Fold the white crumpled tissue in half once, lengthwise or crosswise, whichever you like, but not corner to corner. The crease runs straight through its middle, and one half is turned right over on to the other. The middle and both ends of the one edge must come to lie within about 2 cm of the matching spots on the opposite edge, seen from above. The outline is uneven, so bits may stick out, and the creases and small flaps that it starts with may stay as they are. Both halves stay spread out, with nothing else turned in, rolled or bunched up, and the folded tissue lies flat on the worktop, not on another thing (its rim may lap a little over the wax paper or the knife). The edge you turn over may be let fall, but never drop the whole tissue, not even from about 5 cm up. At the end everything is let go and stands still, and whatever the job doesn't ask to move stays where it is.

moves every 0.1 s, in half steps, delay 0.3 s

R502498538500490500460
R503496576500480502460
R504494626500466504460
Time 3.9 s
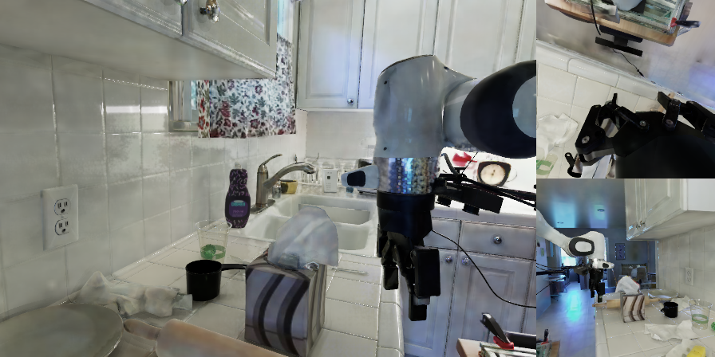C508 R556561362506600497503497400088e666457360

R507492662500458504461
R507490678500452504471
R503488683500450504482
R481492677501450506492
R460498673502448504500
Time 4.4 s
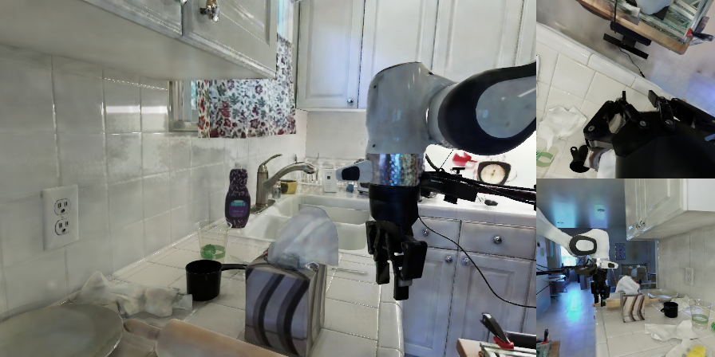C508 R557560379505600498519497402049e665457361

R415514647502448504500
R379526624504448502500
R358536592504450500500
R349540564502454498500
R368536545500464498500
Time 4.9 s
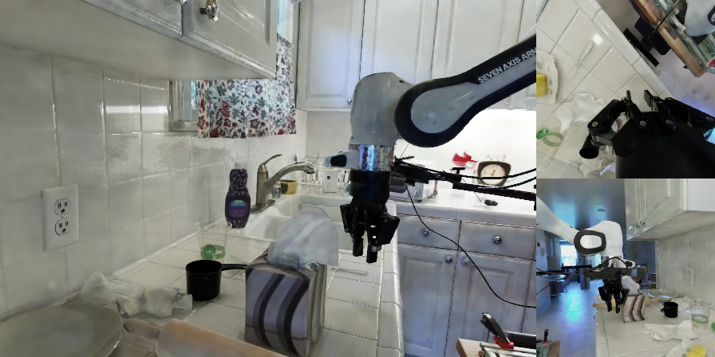C508 R552559409500600499548499412036e657455366

R391528534500472498500
R430514527500482498500
R460504518500490500500
R479496512
R488492505
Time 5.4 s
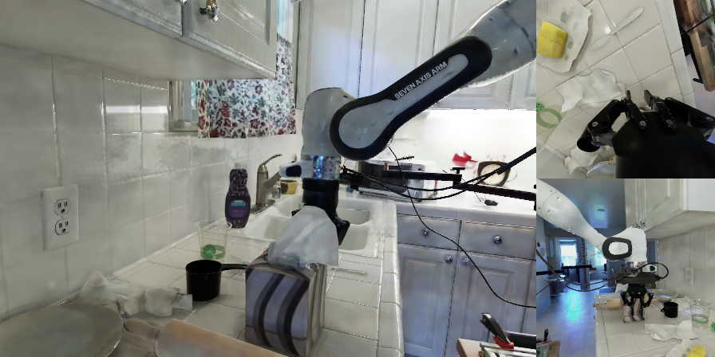C508 R531566419500600501568500427036e632454371

R492492503
R494494501
R494496501
R496498500
hold
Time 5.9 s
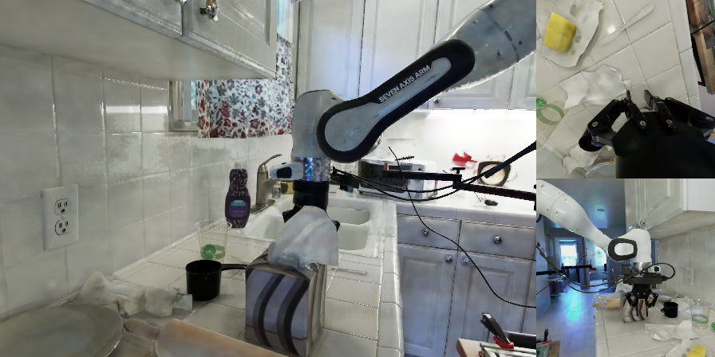C508 R528566421501600501570500429036e627454372

hold
hold
hold
hold
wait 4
R496520500500502500494
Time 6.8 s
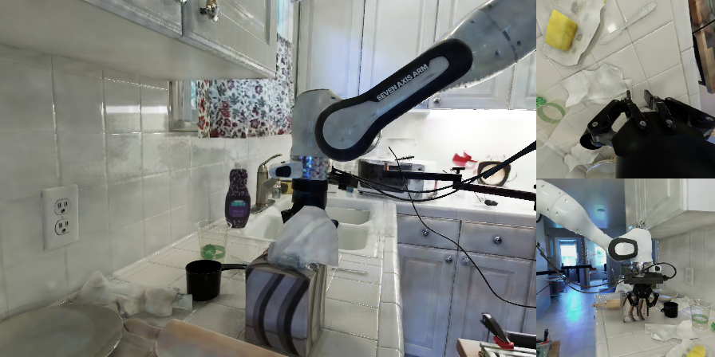C508 R527566421500600500571500429036e626454372

R490542503500502500494
R484564505500502500495
R479578508
R483574510
R489566507
R492546505
R494532503
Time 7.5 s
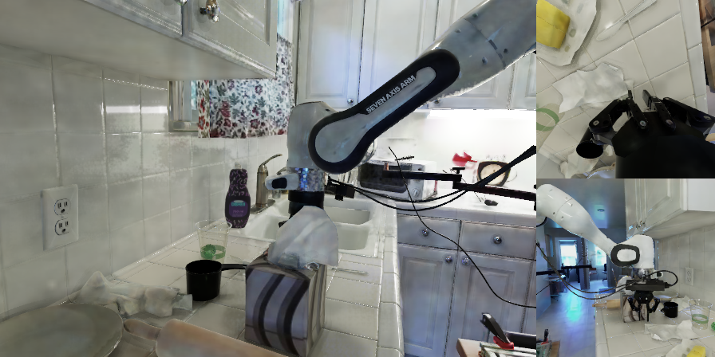C508 R526573421501600499570499428030e621456372

R496520502
R498512500
R498508500
R500506500
R500506500
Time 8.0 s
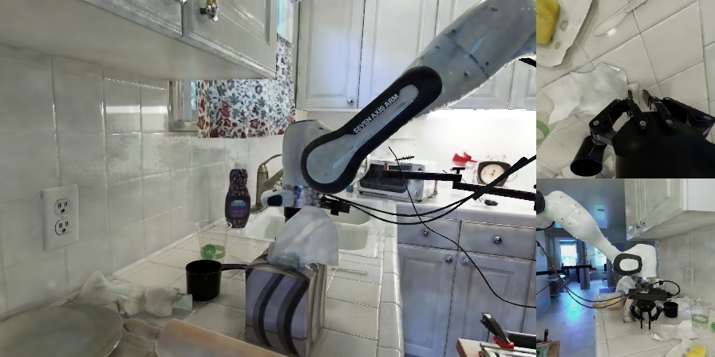C508 R524581421502600500570498428030e615457373

R500506500
R500506500
R502504498
R504504498
R504500498
R504498498
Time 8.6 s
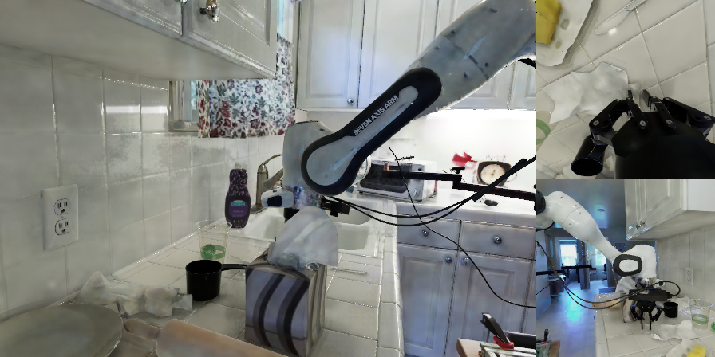C508 R524581422501600500570499428030e615457373

R504498498
R504498498
R504498498
R504498498
R504498498
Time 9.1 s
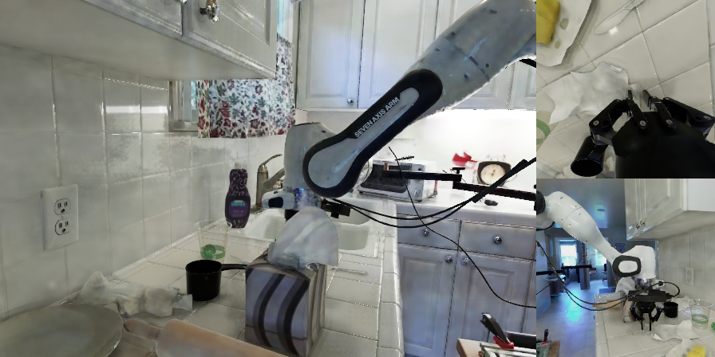C508 R524582422500600501570500428030e615457373

hold
hold
hold
hold
hold
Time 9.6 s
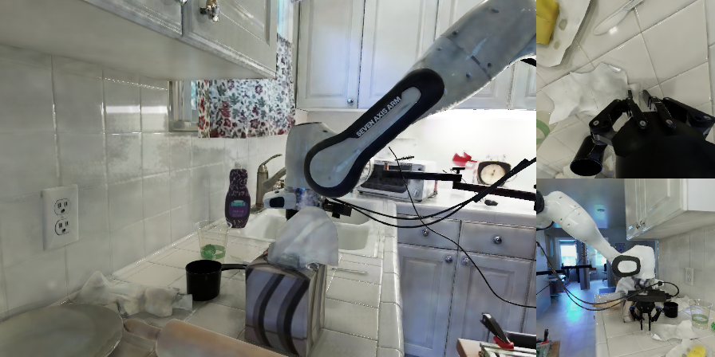C508 R524582422500600500570500428030e615457373

R498498500500502500470
R498498500500502500470
R498498500500502500472
R500500500500500498483
R500500500500502498492
R500500500500502498492
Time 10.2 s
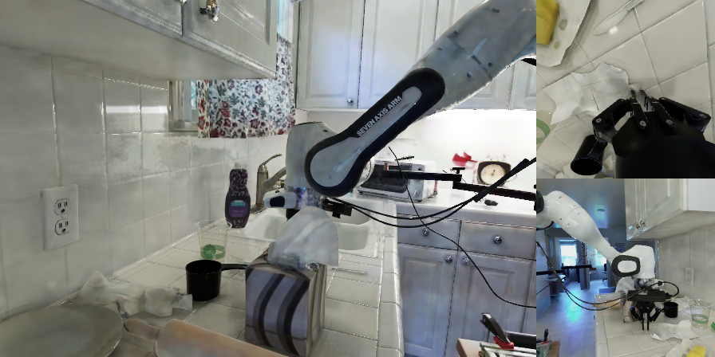C508 R524582421500600500570500428013e616457373

R500500500500502498492
hold
hold
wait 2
R496500502
R496500502
